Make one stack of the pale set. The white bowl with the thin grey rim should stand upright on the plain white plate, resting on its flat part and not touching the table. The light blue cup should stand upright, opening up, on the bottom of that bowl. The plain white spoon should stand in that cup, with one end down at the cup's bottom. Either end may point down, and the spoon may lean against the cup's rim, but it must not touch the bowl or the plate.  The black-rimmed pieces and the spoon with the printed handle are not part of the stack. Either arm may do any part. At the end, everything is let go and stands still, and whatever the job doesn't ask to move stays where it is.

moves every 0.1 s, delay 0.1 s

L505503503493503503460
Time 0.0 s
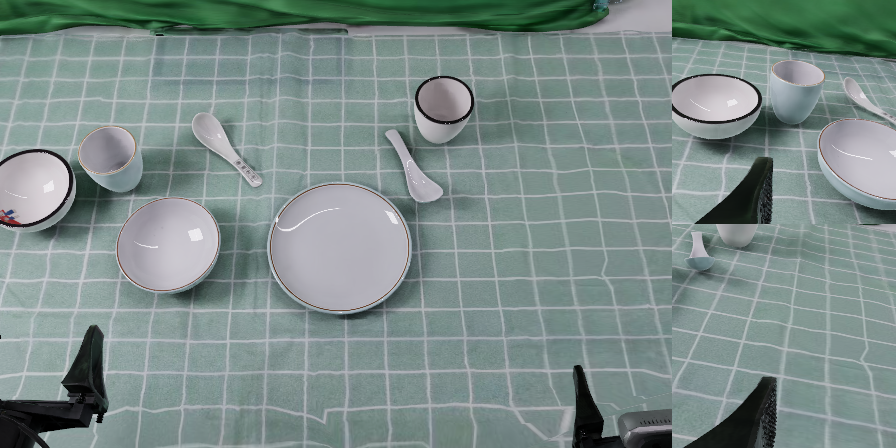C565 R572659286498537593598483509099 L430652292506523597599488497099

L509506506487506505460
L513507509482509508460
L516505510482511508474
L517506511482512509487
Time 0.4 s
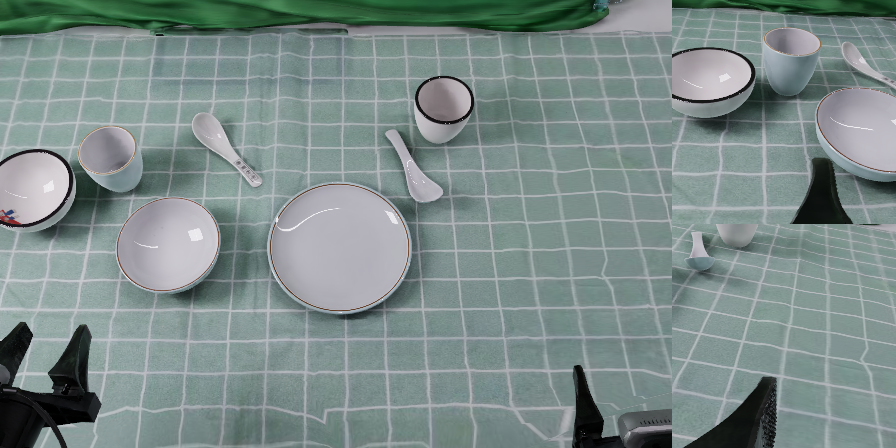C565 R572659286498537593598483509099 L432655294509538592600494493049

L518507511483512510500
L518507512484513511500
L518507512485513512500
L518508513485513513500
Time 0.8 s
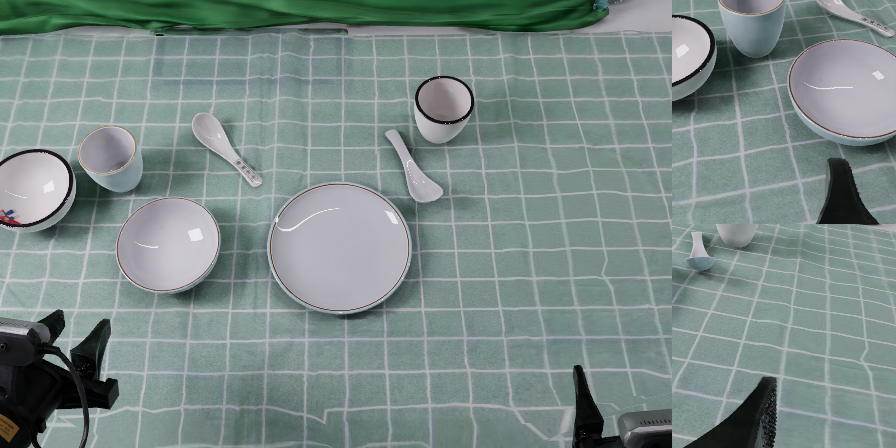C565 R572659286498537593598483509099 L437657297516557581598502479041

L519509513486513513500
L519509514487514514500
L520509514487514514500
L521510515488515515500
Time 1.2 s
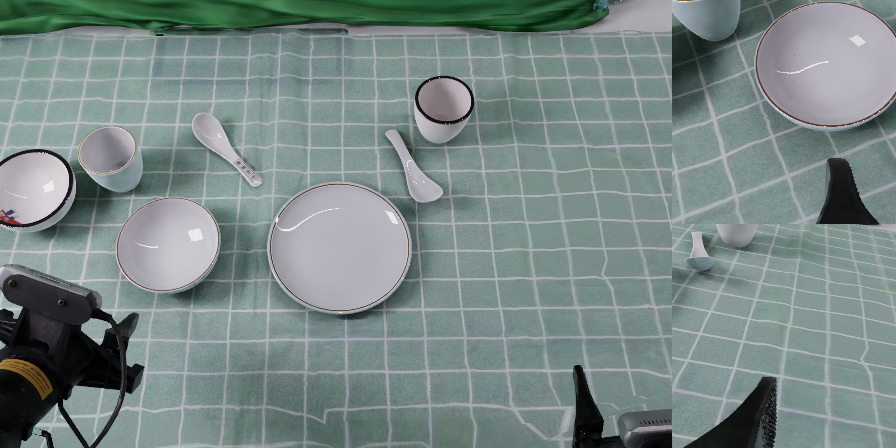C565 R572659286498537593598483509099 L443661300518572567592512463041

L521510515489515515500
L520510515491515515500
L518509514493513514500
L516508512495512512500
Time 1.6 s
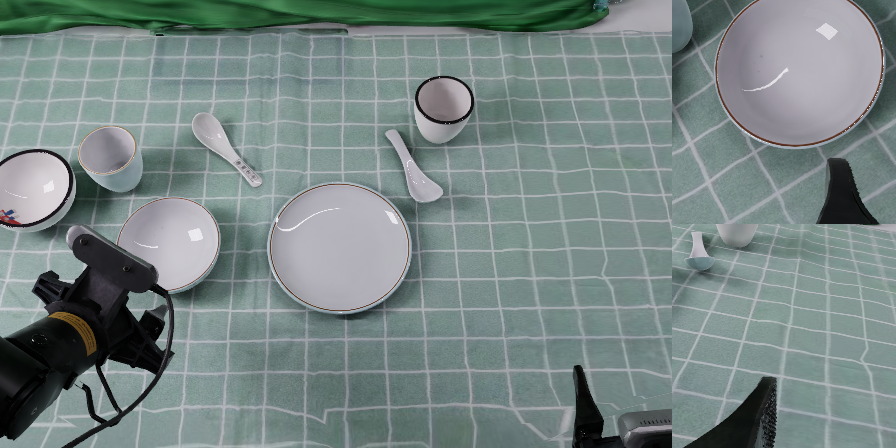C565 R572659286498537593598483509099 L449664305515582555583520447041

L513507510496509510500
L511504508497507507500
L510503507498506506500
L509503506498505505500
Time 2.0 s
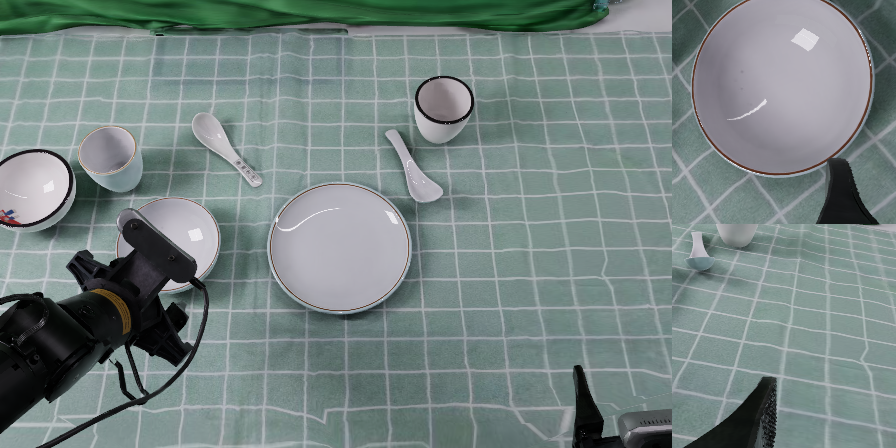C565 R572659286498537593598483509099 L453667308511587549574526438041

L509503506498505505500
L508503506498505505500
L507502506498505505500
L505501504499504503500
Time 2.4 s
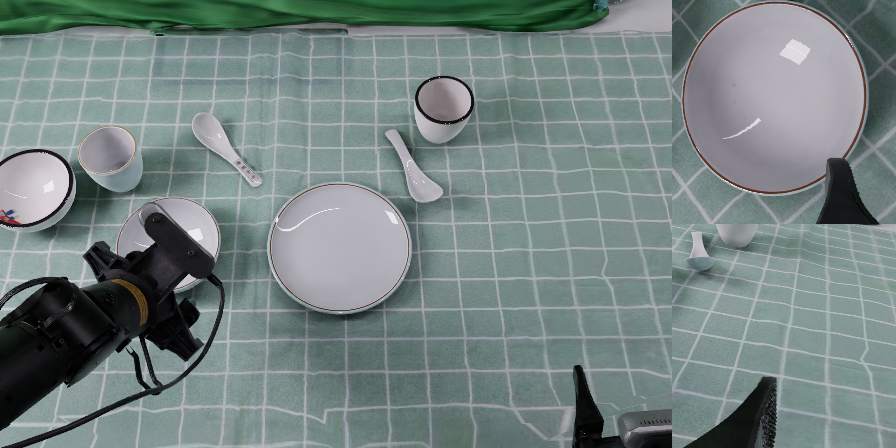C565 R572659286498537593598483509099 L455669309509588546570528434041

L503500502500502502500
L503499501
L503499501
L502500501
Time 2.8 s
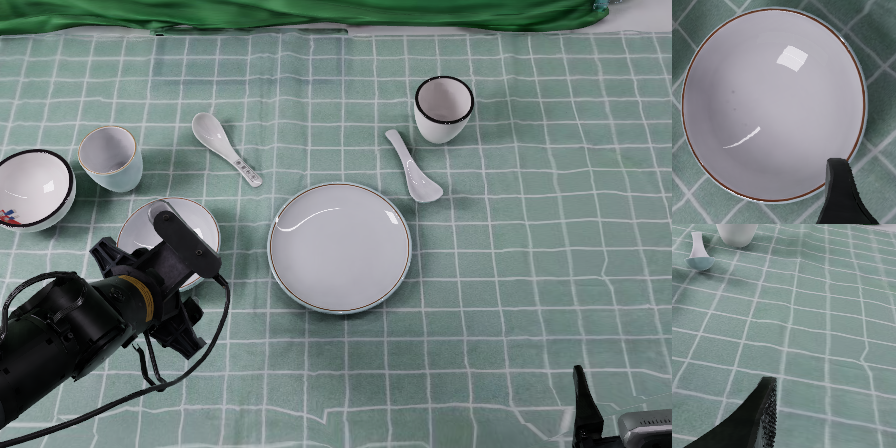C565 R572659286498537593598483509099 L456669310508588546568529432041

L501500501
hold
hold
hold
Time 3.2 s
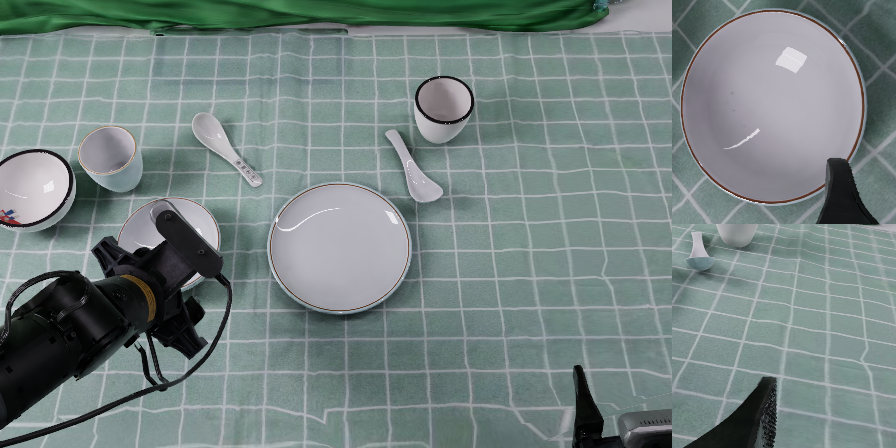C565 R572659286498537593598483509099 L456669310508589546568529432041

hold
hold
L502510507
L504521514
L507528519
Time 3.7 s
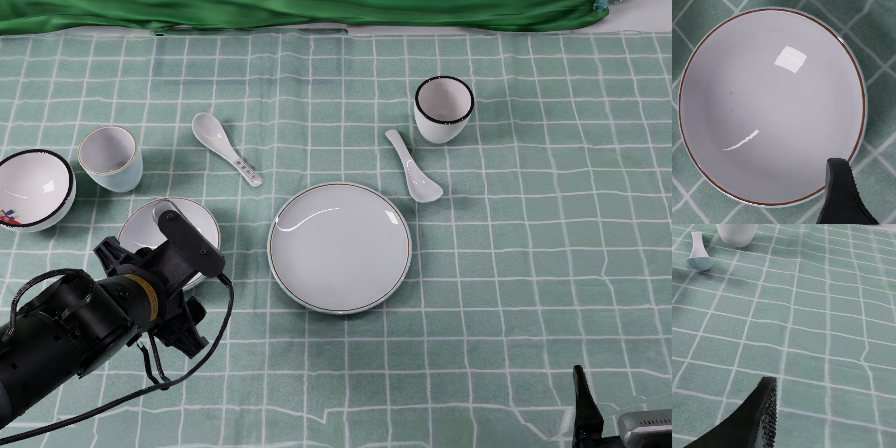C565 R572659286498537593598483509099 L456670310507589545567529432041

L508530521
L505526518
L503522514
L501515509
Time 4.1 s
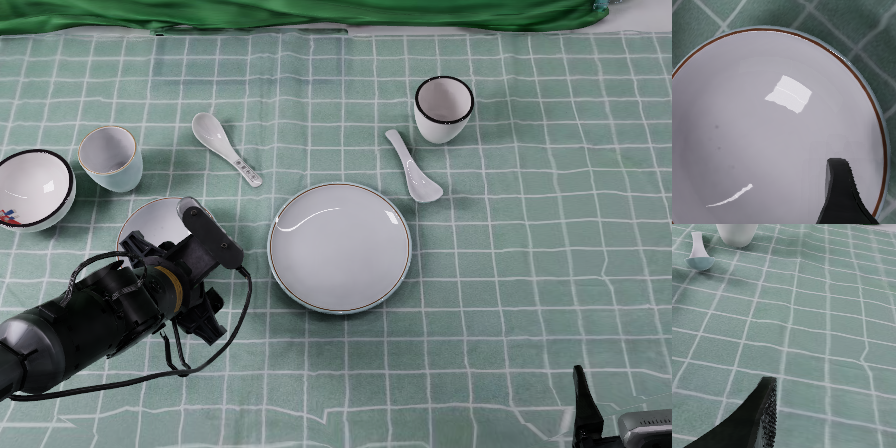C565 R572659286498537593598483509099 L459680316507589545567530432041

L500510506
L499506503
L499504502
L499503500500500499460
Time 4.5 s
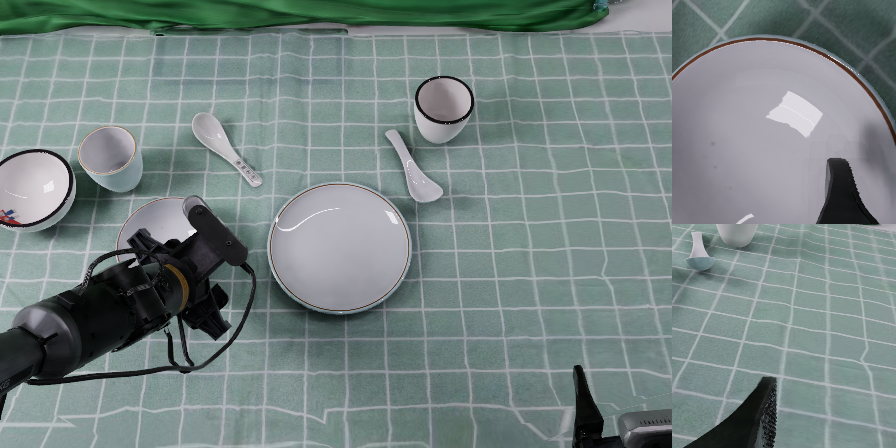C565 R572659286498537593598483509099 L459683318507589546567530432041

L499502500500500499460
L499501500500500499474
L499501500500500499493
hold
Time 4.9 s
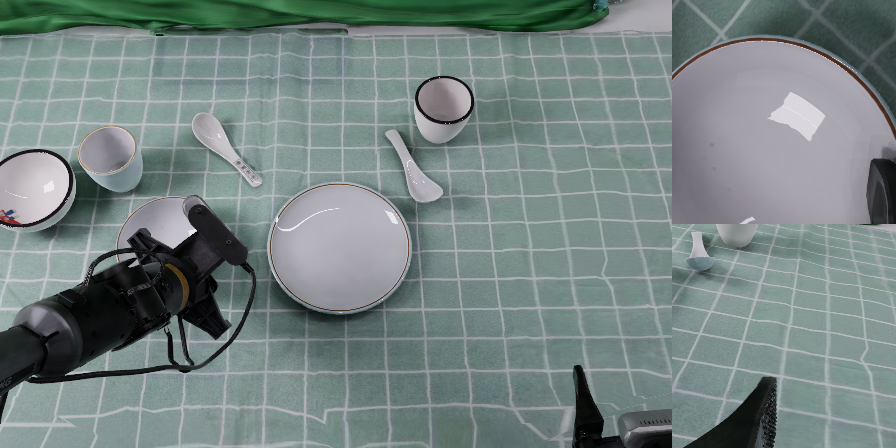C565 R572659286498537593598483509099 L459683319507589546567530432005

hold
hold
L500491498
L500480498
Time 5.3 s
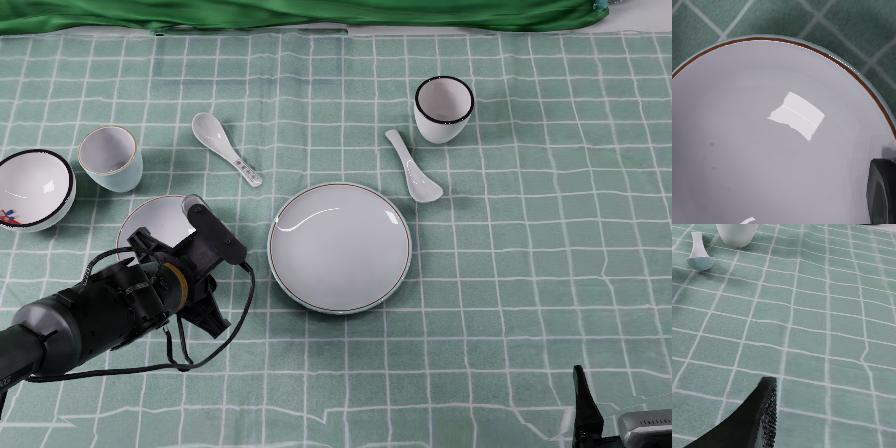C565 R572659286498537593598483509099 L459683319508588546567530432005

L499471499
L500462502
L502469505
L503479505
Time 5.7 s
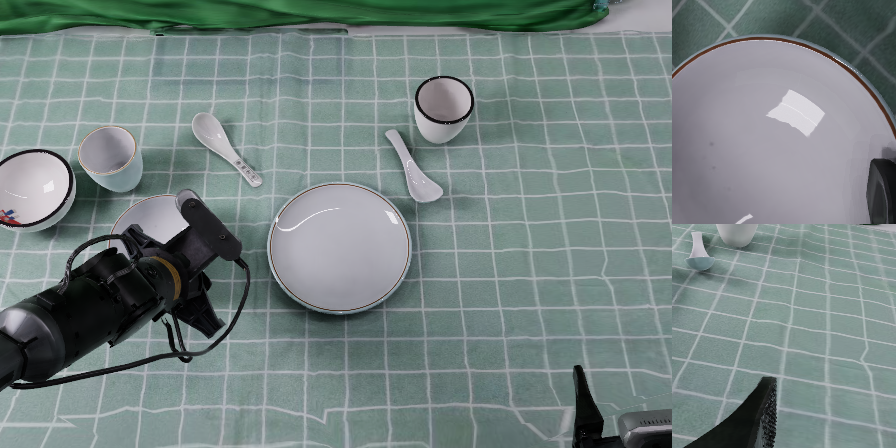C565 R572659286498537593598483509099 L458678317507590543567528431005

L502487504
L502488505
L503488506503500499496
L503488506503500499496
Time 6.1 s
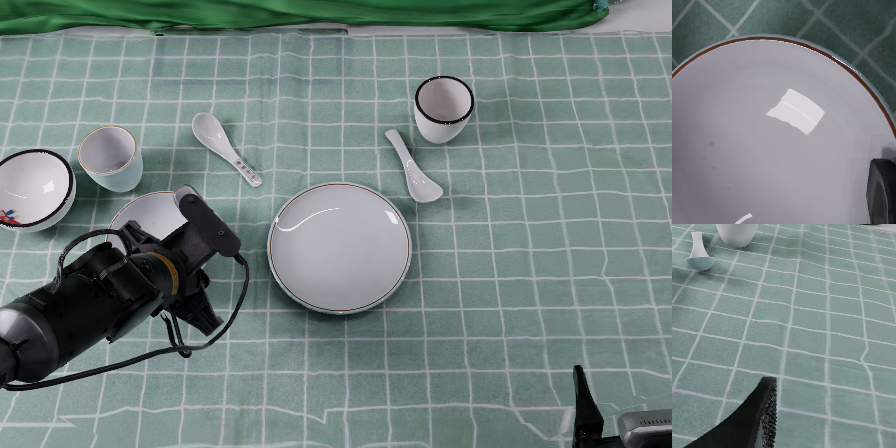C565 R572659286498537593598483509099 L458676317507590543567528431005

L503490505
L502494503
L501497501
hold
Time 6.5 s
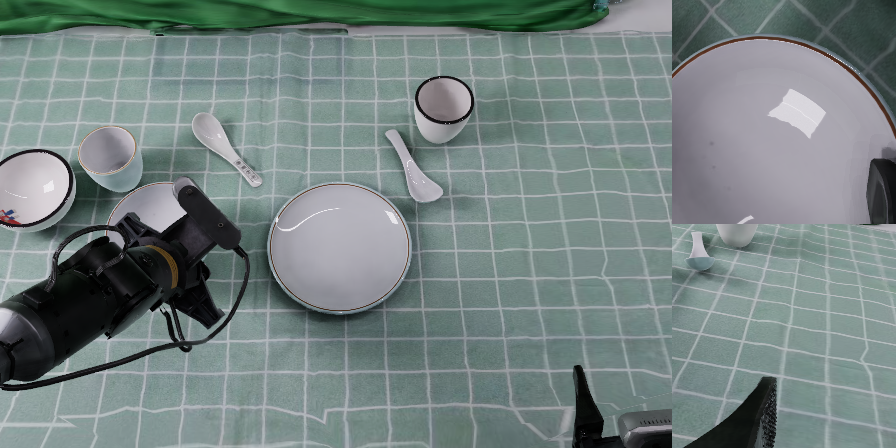C565 R572659286498537593598483509099 L459674319508589545567529432005

hold
hold
L515499500500505500496
L530499499500510500496
L537499499500513500496
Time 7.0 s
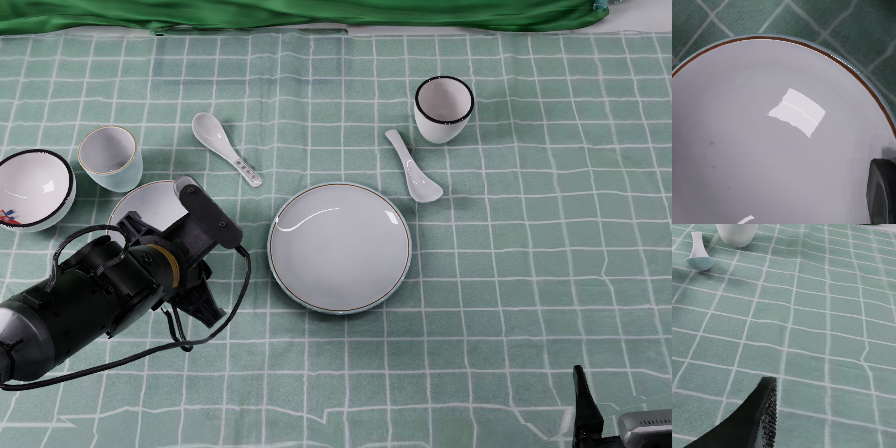C565 R572659286498537593598483509099 L461673319509589545566529431005

L542502498499514501496
L543504497499514501496
L541504497498512501496
L541504497498512501496
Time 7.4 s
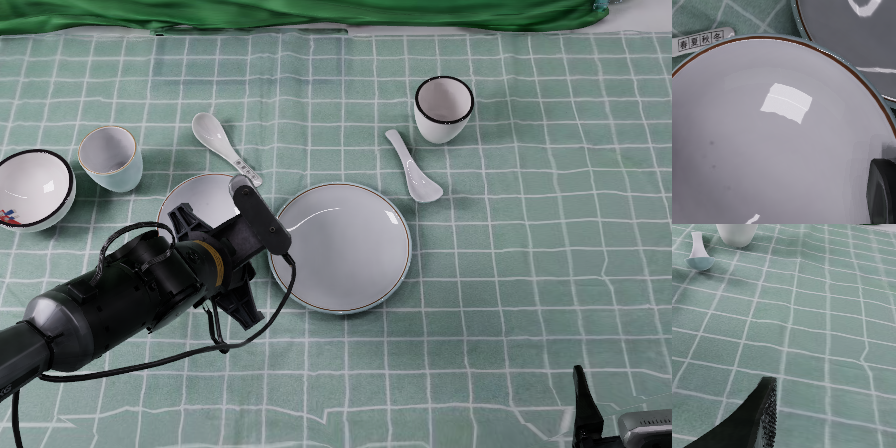C565 R572659286498537593598483509099 L474672319516588544555529422005

L542503497498512502496
L540504496499512502496
L541503496499511501496
L542504496499511501496
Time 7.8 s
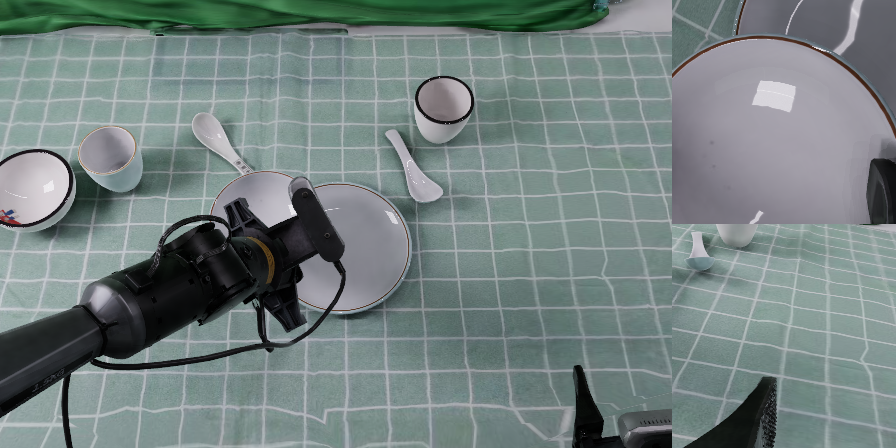C565 R572659286498537593598483509099 L487671318520589542545529415005

L540504497499510501496
L534509497499509501496
L528513497499507502496
L522515497499506502496
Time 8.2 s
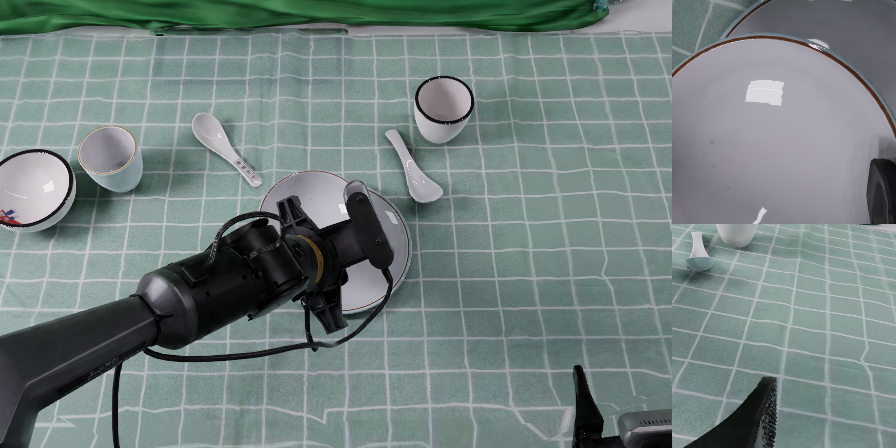C565 R572659286498537593598483509099 L499672318524589539536529411005

L519514497499505501496
L513510498499503500496
L508510499
L506511499
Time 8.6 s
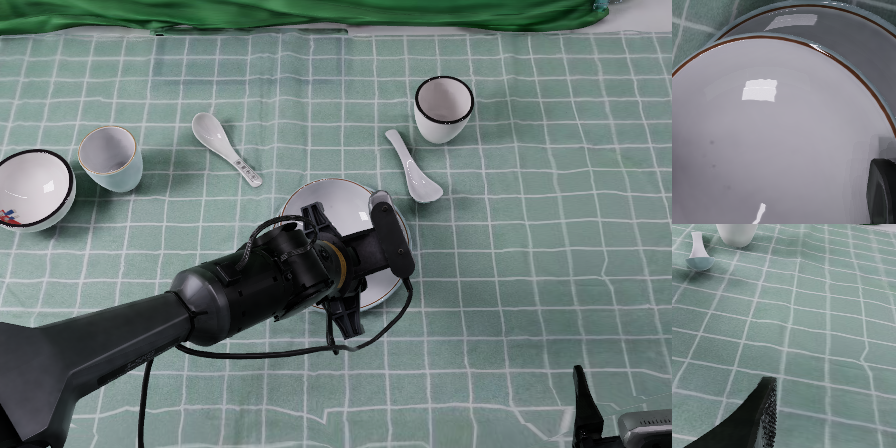C565 R572659286498537593598483509099 L504675318524590537532529410005

L505512499
L504514498
L502513497
L501514497
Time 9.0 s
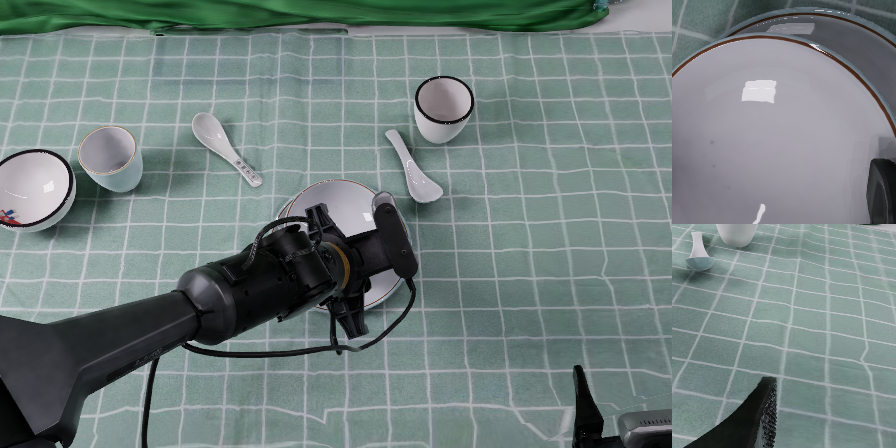C565 R572659286498537593598483509099 L505677318526589537532528410005

L501513497
L501512497
L500511497
L500509497500501501530
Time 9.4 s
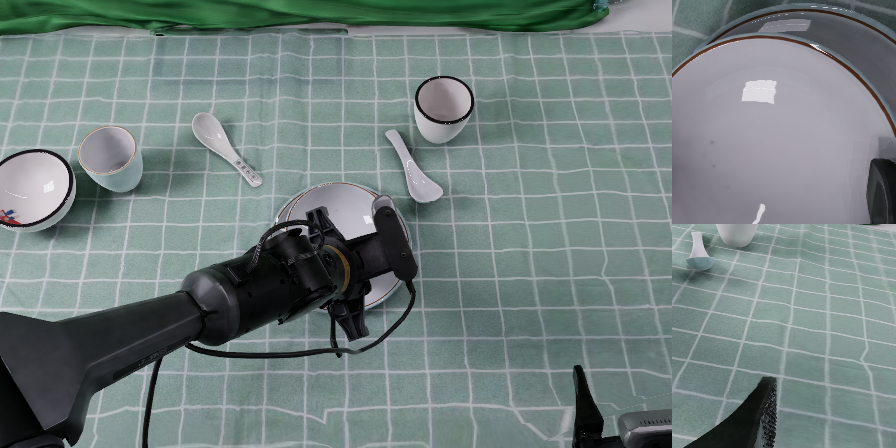C565 R572659286498537593598483509099 L505679318526589537532528410005

L500508497500501501530
L500508496499501501521
L499509495
L499509496
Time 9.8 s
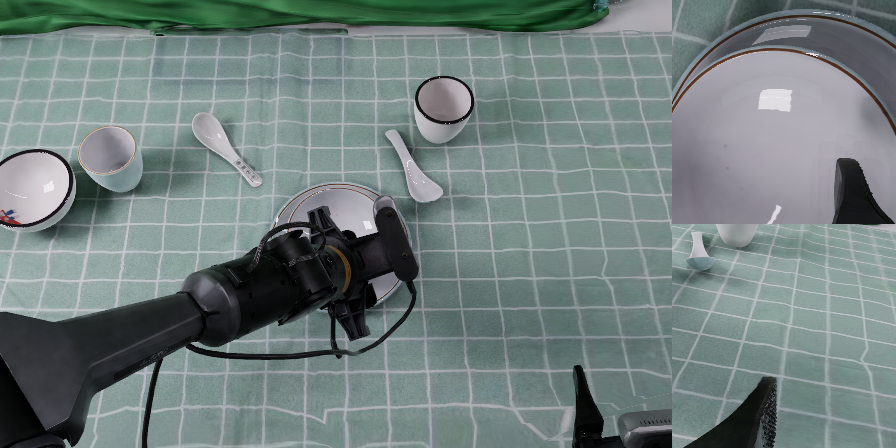C565 R572659286498537593598483509099 L506678318527589538532529410033

L498508496
L498507497
L499504498
L499502499
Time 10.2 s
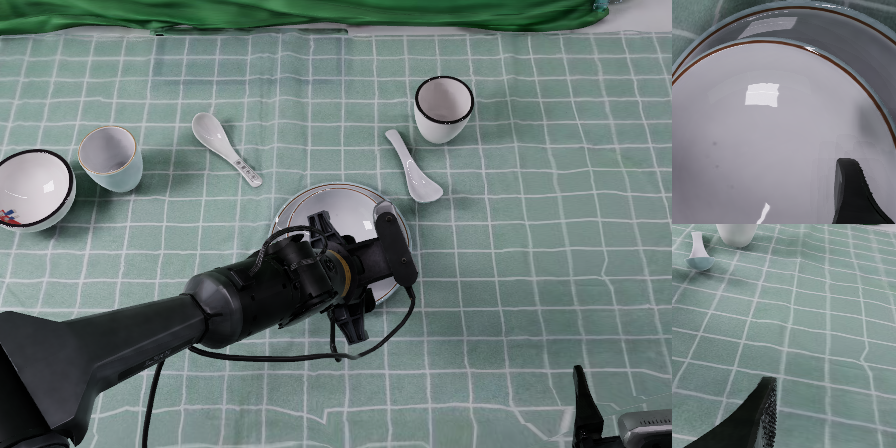C565 R572659286498537593598483509099 L505680317526589537531529409033

hold
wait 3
L495484493
L490468487
L478463491499496500540
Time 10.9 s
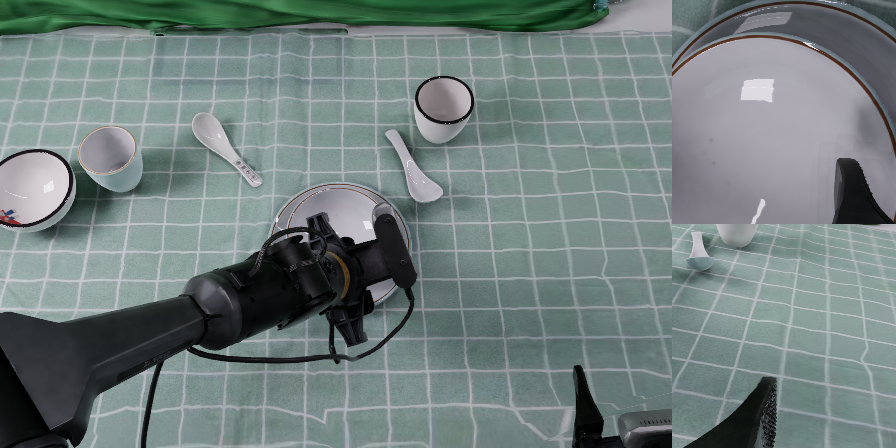C565 R572659286498537593598483509099 L504679316526589537531529409033

L468465498498492500540
L466476502497491501540
L462485510496489501532
L460491515495488500520
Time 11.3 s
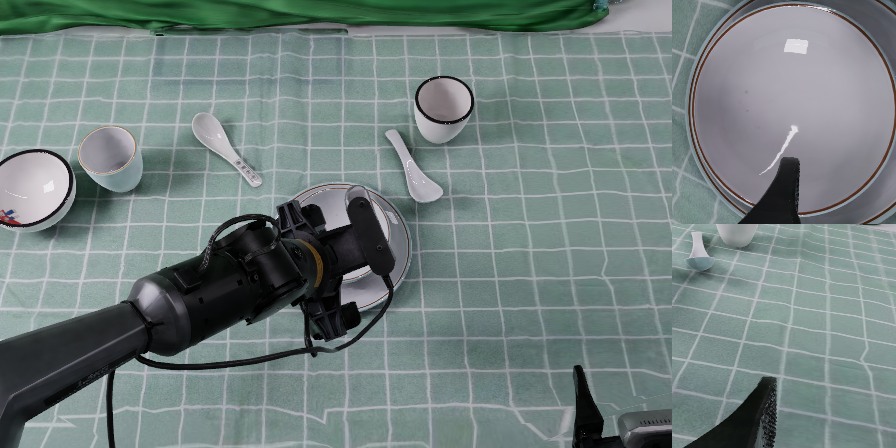C565 R572659286498537593598483509099 L497669316524590537536527411085

L457493518495486500507
L456494519495485499500
L456493519495485499500
L456493519495485498500
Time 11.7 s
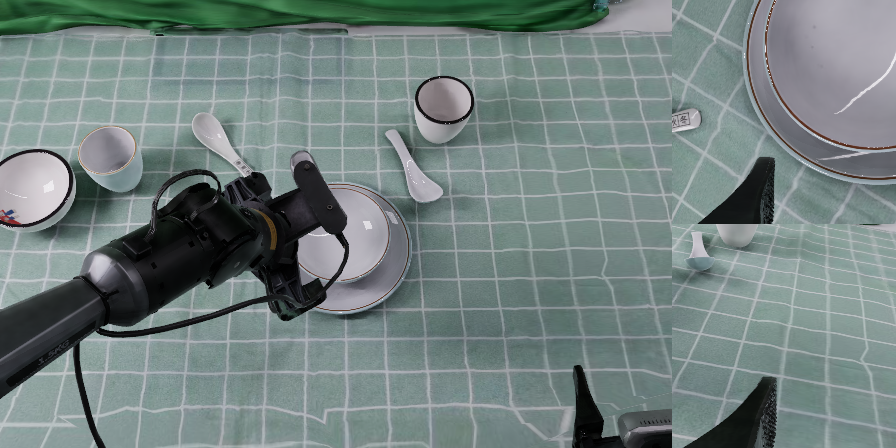C565 R572659286498537593598483509099 L484667322519591536549523416098

L457493518495485498500
L458491519496485497500
L460489520497485497500
L460488522498485496500
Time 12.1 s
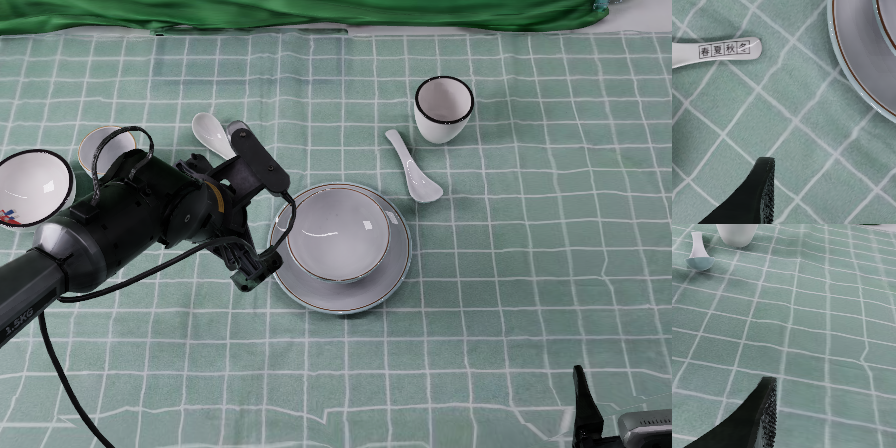C565 R572659286498537593598483509099 L470668328514593533563517424098

L460488522498485496500
L460489522498486496500
L460491521497486495500
L460493521497487495500
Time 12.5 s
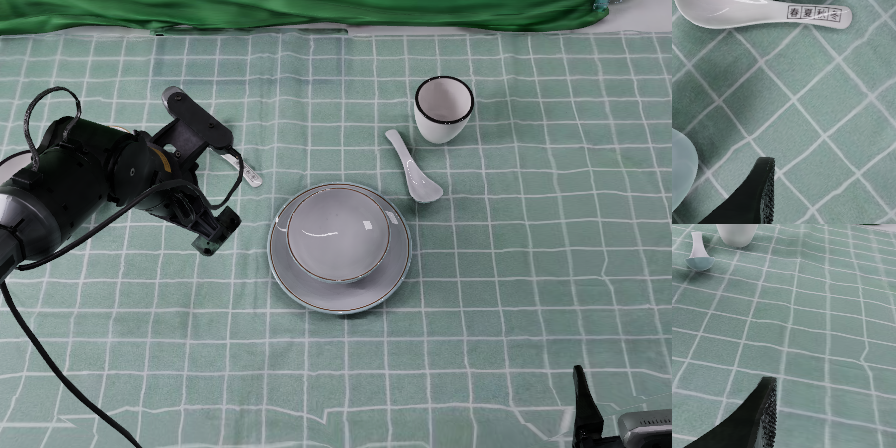C565 R572659286498537593598483509099 L458665335512593534576513436098

L460494521497487495500
L460494521498487495500
L460493521498487495500
L463493519499489495500
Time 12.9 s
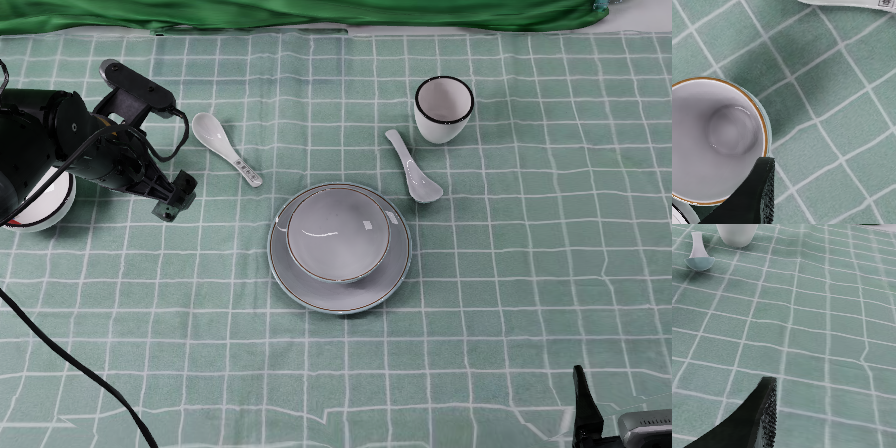C565 R572659286498537593598483509099 L446664342512594533584508446098

L474494513499492496500
L478495511499494497500
L480495510499495497500
L482495510500495497500
